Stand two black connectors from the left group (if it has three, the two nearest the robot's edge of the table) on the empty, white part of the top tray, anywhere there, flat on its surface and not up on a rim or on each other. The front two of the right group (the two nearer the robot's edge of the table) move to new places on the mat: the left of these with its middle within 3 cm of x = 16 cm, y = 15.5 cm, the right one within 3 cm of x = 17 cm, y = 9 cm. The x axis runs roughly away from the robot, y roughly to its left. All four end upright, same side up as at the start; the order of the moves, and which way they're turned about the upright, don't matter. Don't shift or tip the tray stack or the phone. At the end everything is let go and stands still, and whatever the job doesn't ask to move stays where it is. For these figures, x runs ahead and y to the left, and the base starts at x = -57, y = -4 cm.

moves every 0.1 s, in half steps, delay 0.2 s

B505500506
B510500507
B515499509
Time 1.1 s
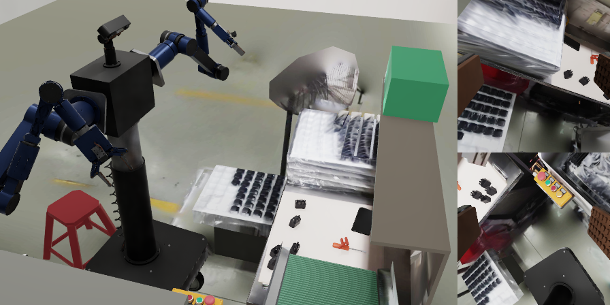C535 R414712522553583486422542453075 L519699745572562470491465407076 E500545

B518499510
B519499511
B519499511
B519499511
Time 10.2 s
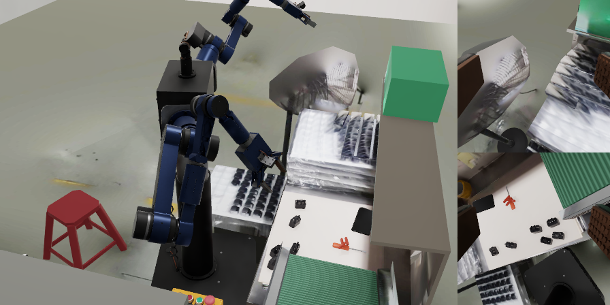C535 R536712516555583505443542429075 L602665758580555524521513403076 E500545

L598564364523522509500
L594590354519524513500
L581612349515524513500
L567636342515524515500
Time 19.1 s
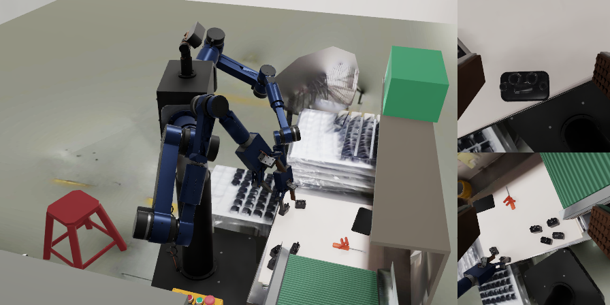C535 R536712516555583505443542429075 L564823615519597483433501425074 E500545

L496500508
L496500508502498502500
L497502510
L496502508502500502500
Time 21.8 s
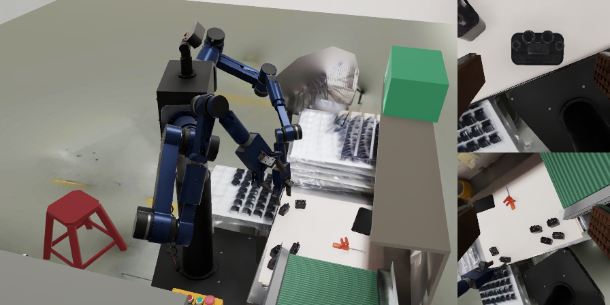C535 R536712516555583505443542429075 L561824623512599491437501423074 E500545

L504524498500502500500
L502522496
L500520498
L500518498
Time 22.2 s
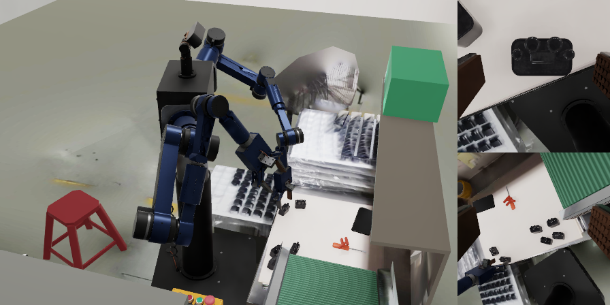C535 R536712516555583505443542429075 L562829622512599491436500424074 E500545

L502518498
L500516498
L500514498
L500508500
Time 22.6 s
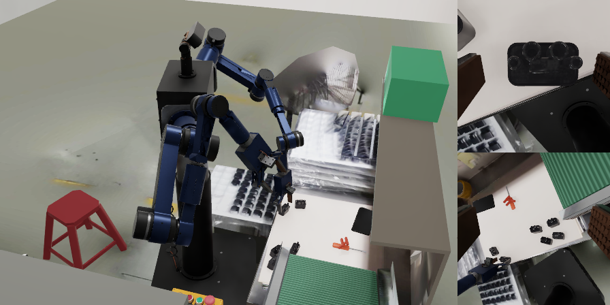C535 R536712516555583505443542429075 L562833622512599491436500424074 E500545

L500502500500500500495
L500500500500500500495
L498500500500500500495
L498500500500500500489
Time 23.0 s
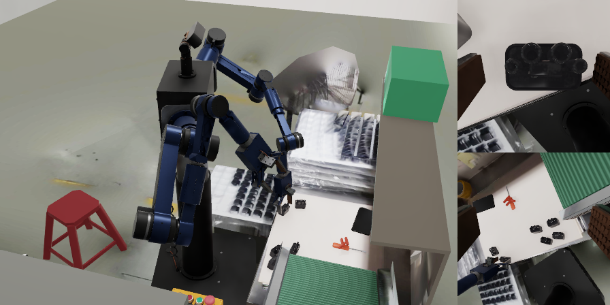C535 R536712516555583505443542429075 L562834622512599491436501424072 E500545

L500500500500502500489
L500500500500500500489
L500500500500500500489
L500500500500500500489
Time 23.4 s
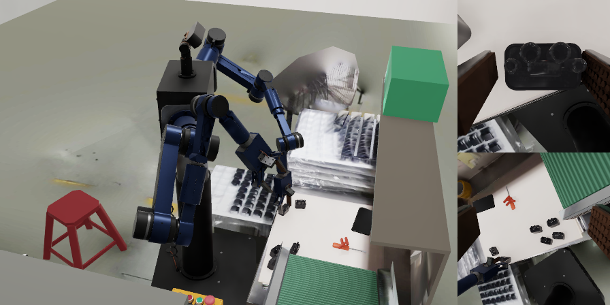C535 R536712516555583505443542429075 L562834622512599491435501424058 E500545

L500500500500500500489
L500502500500500500489
L500502500500500500495
L500500500500500500495
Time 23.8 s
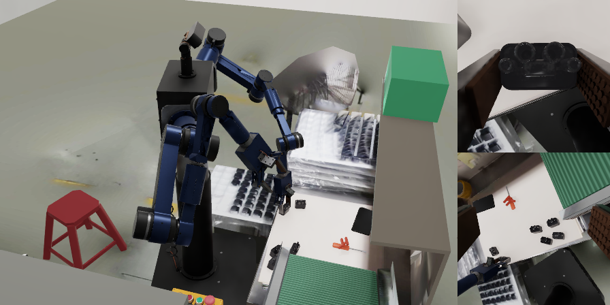C535 R536712516555583505443542429075 L562834622512599491435501424048 E500545

L500488500500500500495
L500476500500500500505
L502472500
L502472500
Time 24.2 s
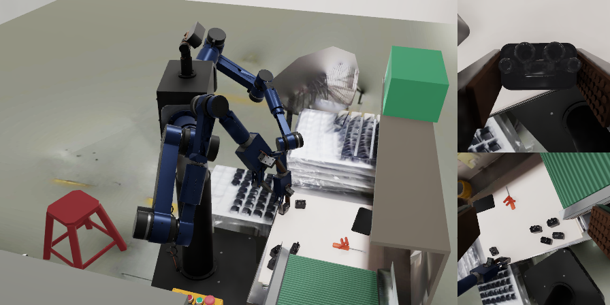C535 R536712516555583505443542429075 L562833622511599491435500424048 E500545

L502484500
L502496500
hold
hold
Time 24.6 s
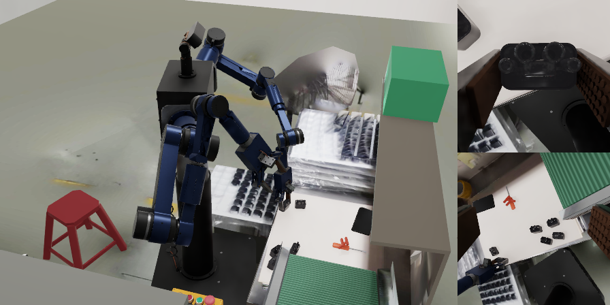C535 R536712516555583505443542429075 L562829622512599491435500424048 E500545

hold
L513490509502496500500
L542462534502484500500
L574424564504472498500
L589392587504462498500
L592370601502456498500
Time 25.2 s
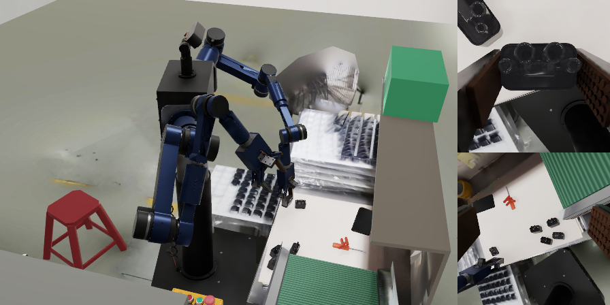C535 R536712516555583505443542429075 L567823627512599493442502419048 E500545

L584360605502456498500
L558370595502460498500
L538394574500468496500
L521436547500482498500
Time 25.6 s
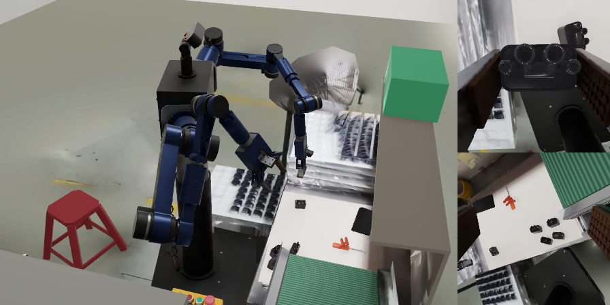C535 R536712516555583505443542429075 L583796648514599500471504404048 E500545

L511474517500494498500
L502496502
hold
hold
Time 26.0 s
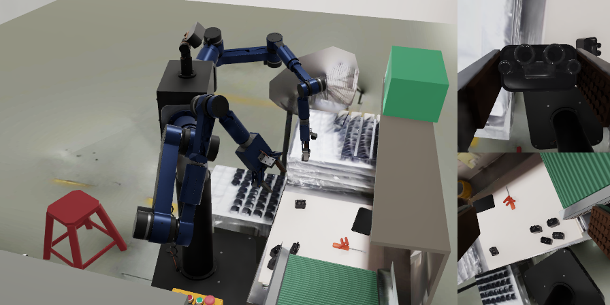C535 R536712516555583505443542429075 L587784657515599502483504402048 E500545

hold
L536500538498480500500
L612500628494440500500
L652500703494412500500
L615500681498428498500
L545502583500470498500
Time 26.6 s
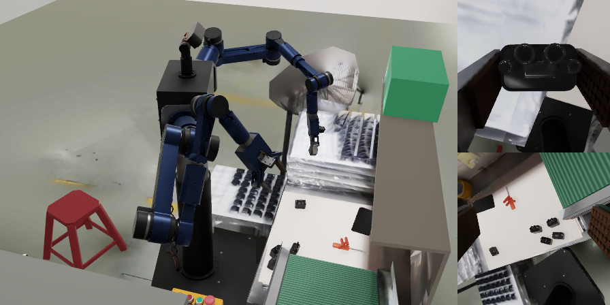C535 R536712516555583505443542429075 L602783674514599503512501401048 E500545

L507502518
hold
hold
hold
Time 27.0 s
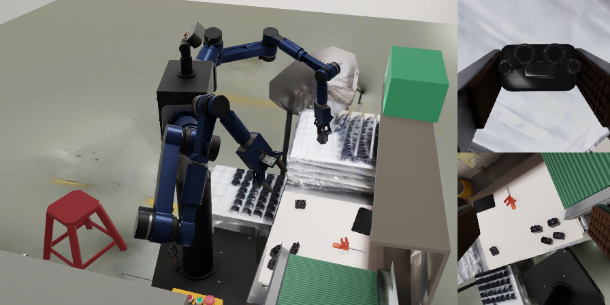C535 R537712517555583505443542429075 L612783692514599506535500406048 E500545

L500512500
L500522500
L498524500
L500520500
L500512500
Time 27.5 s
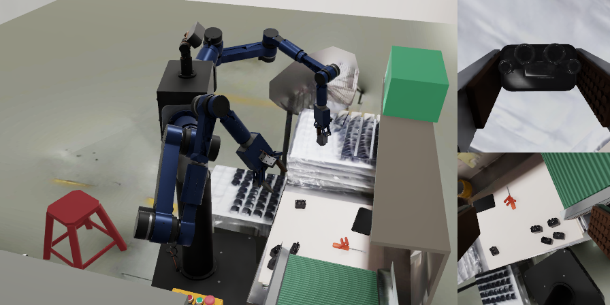C535 R537712517555583505443542429075 L611786692514599506535500406048 E500545

L500508500
L500504500500500500523
L500502500500500500523
L500502500500500500518
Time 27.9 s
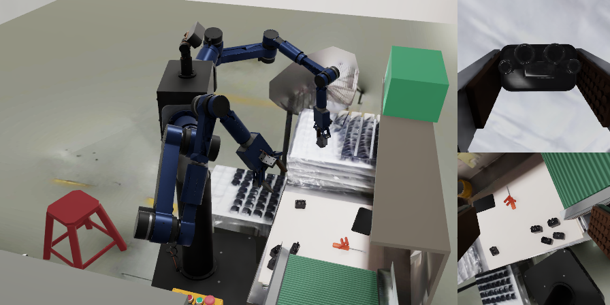C535 R537712517555583505443542429075 L612789692514599506535500406050 E500545

L500500500500500500505
hold
hold
hold
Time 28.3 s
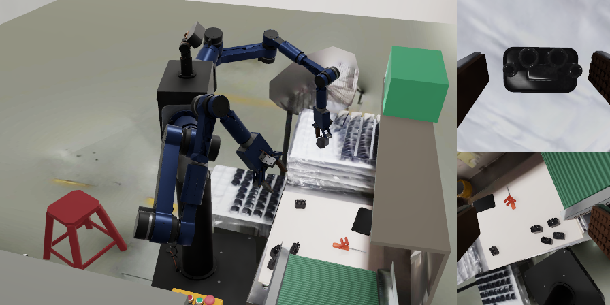C535 R537712517555583505443542429075 L612789692514599506535500406070 E500545

L498488500
L496478500
L498474498
L498472498
L496472498
L496472498
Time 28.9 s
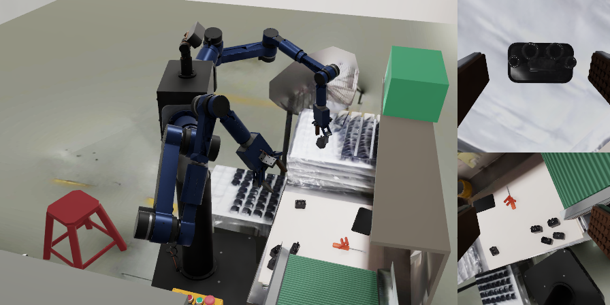C535 R537712517555583505443542429075 L611785692514599506535501406070 E500545

L498482500
L502494500
hold
hold
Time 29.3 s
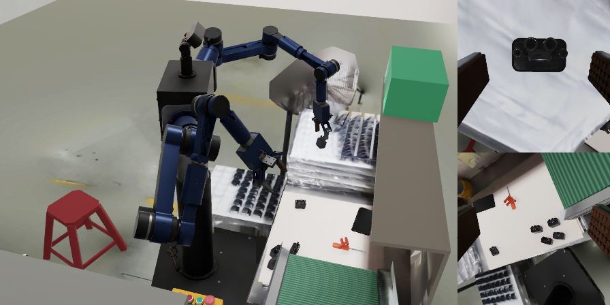C535 R537712517555583505443542429075 L610780692514599506535500406070 E500545

hold
L495502488498498500500
L484508455496492500500
L470512420494486500500
L456516390492484502500
L443520377490482503500
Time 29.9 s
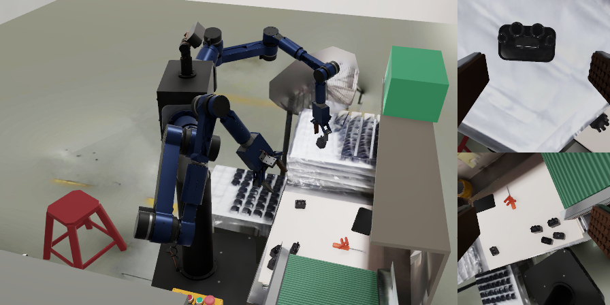C535 R537712517555583505443542429075 L608781686514599504540499408070 E500545

L435520375490480503500
L434516389492482504500
L443514413494486504500
L463510446496492502500
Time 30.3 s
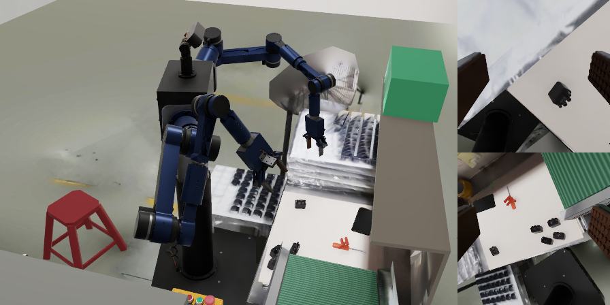C535 R537712517555583505443542429075 L596785660511599499554493416070 E500545

L485504481
L496500496
hold
hold
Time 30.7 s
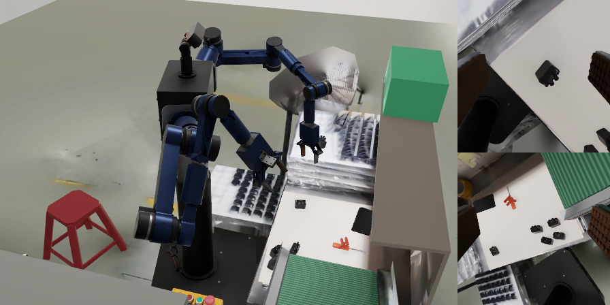C535 R537712517555583505443542429075 L589787651510599497559492419070 E500545

hold
L498510496498496500500
L493534482490482505500
L486562469485464511500
L478586461481450517500
L472598455477442519500
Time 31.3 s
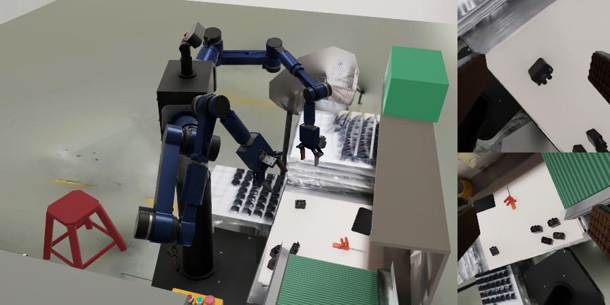C535 R537712517555583505443542429075 L589791647509599493567489427070 E500545

L472602457479436521500
L472598463481438523500
L472586469483446519500
L479566479489456515500
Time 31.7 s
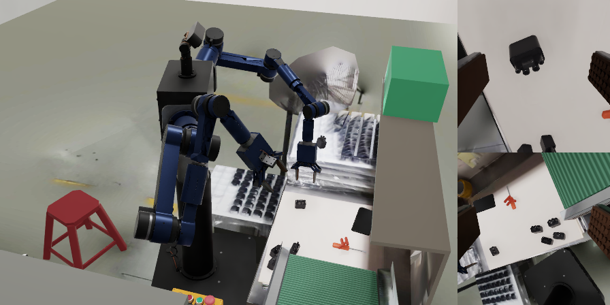C535 R537712517555583505443542429075 L584811638501598478594492467070 E500545

L485540489495474510500
L494516496498492504500
L498504500
hold
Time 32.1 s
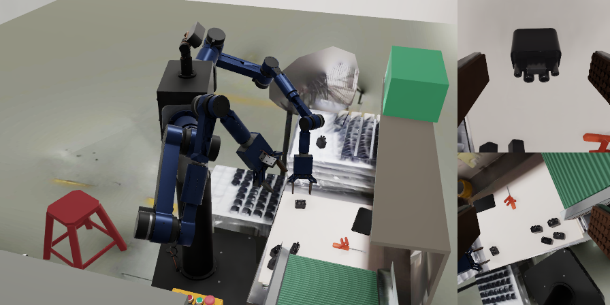C535 R537712517555583505443542429075 L580823634499596471600500494070 E500545

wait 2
L498512494500498500505
L495522490500496500505
L493524490500496500505
L493524490
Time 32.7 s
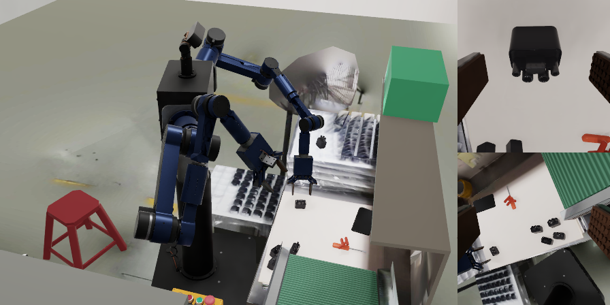C535 R537712517555583505443542429075 L580825633499596470600500496072 E500545

L496522492
L498520494
L500518494
L498516494
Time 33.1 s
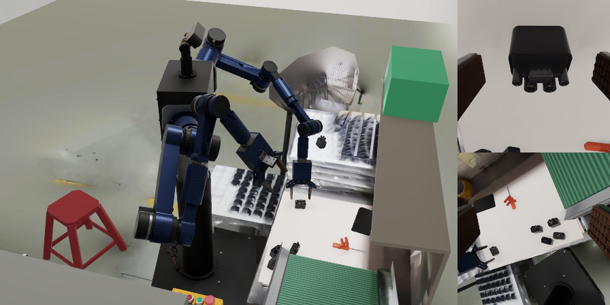C535 R537712517555583505443542429075 L580830631500596471600500497074 E500545

L498516496
L500514496
L500508498
L498504498500498500495
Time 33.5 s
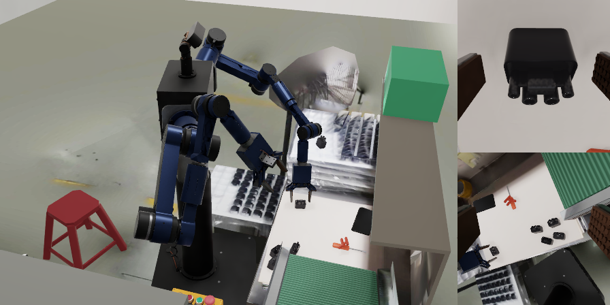C535 R537712517555583505443542429075 L580833630500596471600499497074 E500545

L500502500500498500495
L500500500500500500495
L500500500500500500489
L500500500500500500489
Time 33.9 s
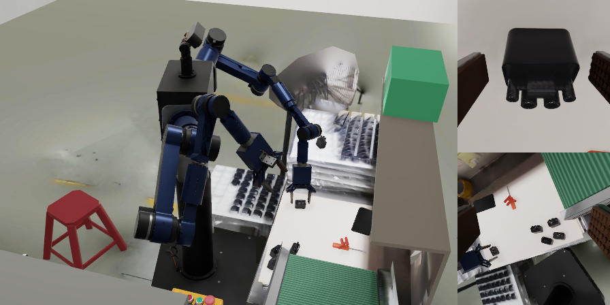C535 R537712517555583505443542429075 L580834630500596471600499498070 E500545

L500500500500500500489
L500500500500500500489
L500500500500500500489
L500500500500500500489
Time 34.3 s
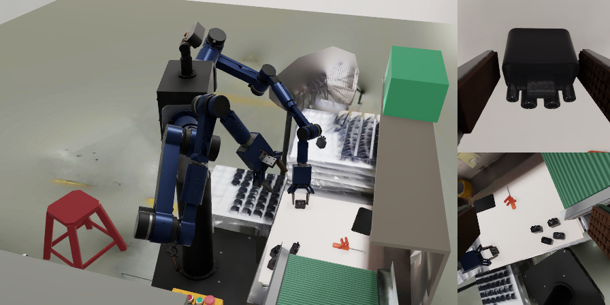C535 R537712517555583505443542429075 L580834630500596471600499498055 E500545

L500500500500500500489
L500500500500500500495
L500500500500500500495
L500488500500500500495
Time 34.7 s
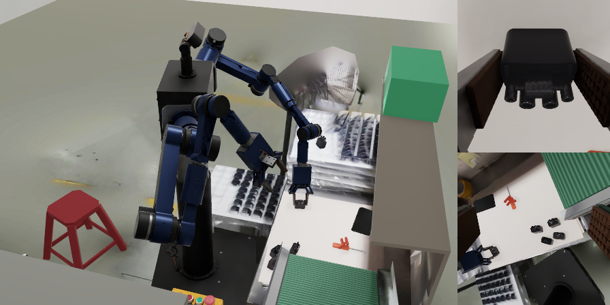C535 R537712517555583505443542429075 L580834630500596471600499498048 E500545

L500476500500500500505
L500474500
L502472500
L502484500
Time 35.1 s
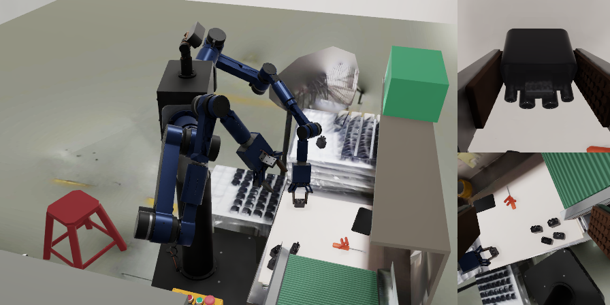C535 R537712517555583505443542429075 L579831629500596470600500498048 E500545

L502496500
hold
hold
L507484510500506500500
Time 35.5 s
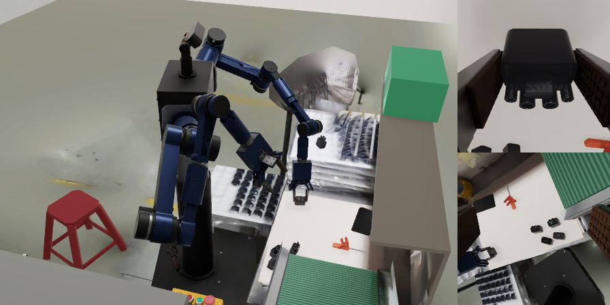C535 R537712517555583505443542429075 L579828629500595470600500498048 E500545

L520436535502518500500
L531378560502530500500
L530342577500538498500
L514332579498540500500
L500352570498536500500
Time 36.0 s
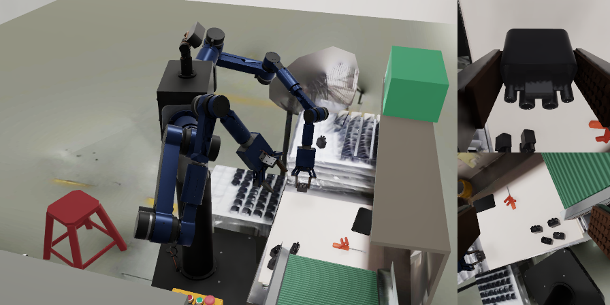C535 R537712517555583505443542429075 L582810639494596472598500480048 E500545

L496404544498522498500
L503462518500506498500
L502494504
hold
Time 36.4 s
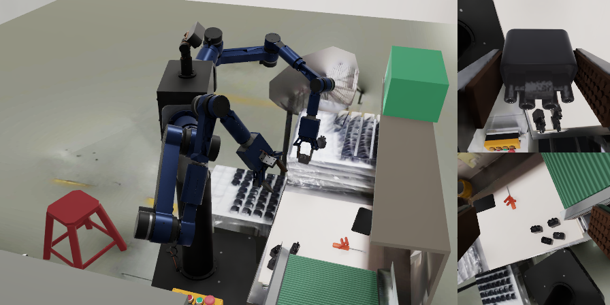C535 R537712517555583505443542429075 L582784651488596473591500459048 E500545

hold
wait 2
L507500518
L524500567
L536502616
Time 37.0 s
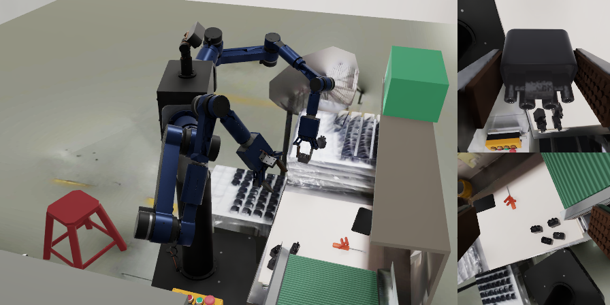C535 R537712517555583505443542429075 L582784651488596473591500459048 E500545

L538502640
L529500633
L519498593
L506500536
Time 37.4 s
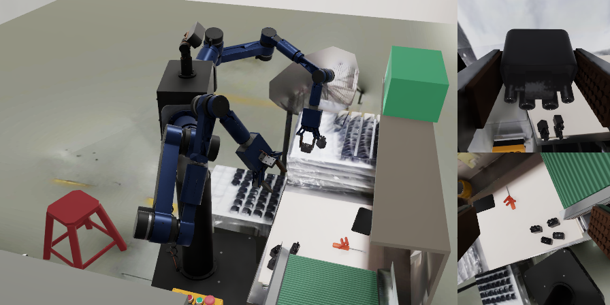C535 R536712517555583505443542429075 L589784675488596473591499458048 E500545

L502500508
hold
hold
hold
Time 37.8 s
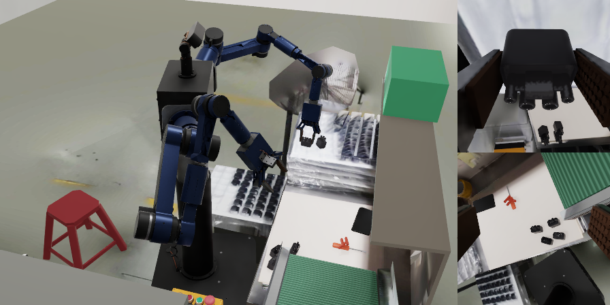C535 R537712517555583505443542429075 L590784684489596473591499459048 E500545

L500512500
L500524500
L498526500
L498518500
L500510500
L500508500
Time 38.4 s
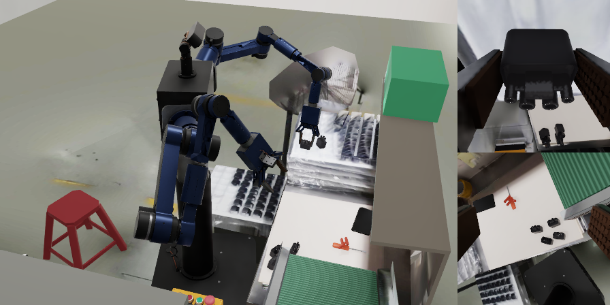C535 R537712517555583505443542429075 L590788684488596473591500459048 E500545

L500504500500500500523
L500502500500500500523
L500502500500500500518
hold
